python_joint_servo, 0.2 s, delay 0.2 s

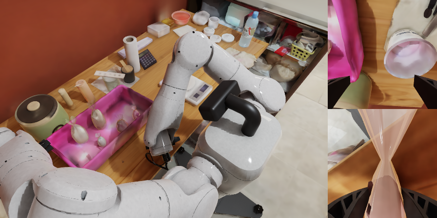R joints 31 -105 -36 -111 48 46 51, 240 10 31, 18 -34 -92, 58 79 -17, 36. L joints 108 54 -80 -94 35 -38 2, 480 427 206, 42 4 -91, -9 100 0, 89. Camera -28 321 868, 39 -45 -81, -76 -65 0
right.servo_j([0.542, -1.834, -0.624, -1.944, 0.841, 0.808, 0.890])
right.gripper.move(0.036)
left.servo_j([1.879, 0.949, -1.402, -1.646, 0.609, -0.656, 0.027])
left.gripper.move(0.089)

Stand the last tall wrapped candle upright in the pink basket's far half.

right.servo_j([0.614, -1.799, -0.576, -1.964, 0.848, 0.787, 0.944])
right.gripper.move(0.025)
